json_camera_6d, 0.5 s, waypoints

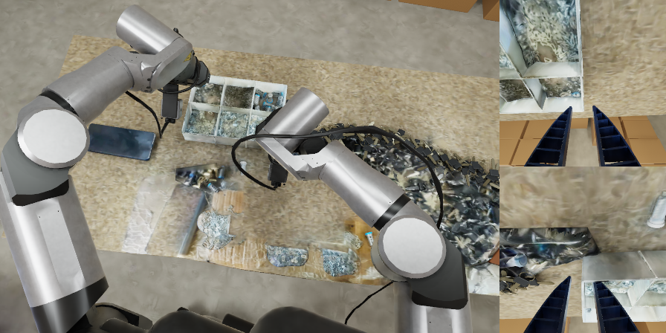R 77 -72 882, 3 2 100, -99 -15 3, 28. L -152 -213 885, 2 1 100, -99 -13 3, 28. Camera 845, 2 -35 -94
{"right": {"position": [0.077, -0.072, 0.882], "rotation": [-0.150, 0.989, -0.012, -0.988, -0.149, 0.028], "gripper": 0.028}, "left": {"position": [-0.152, -0.213, 0.885], "rotation": [-0.132, 0.991, -0.011, -0.991, -0.131, 0.026], "gripper": 0.028}}

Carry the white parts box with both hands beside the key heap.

{"right": {"position": [0.078, -0.071, 0.885], "rotation": [-0.148, 0.989, -0.015, -0.989, -0.147, 0.029], "gripper": 0.027}, "left": {"position": [-0.152, -0.205, 0.930], "rotation": [-0.129, 0.992, -0.012, -0.991, -0.129, 0.028], "gripper": 0.028}}
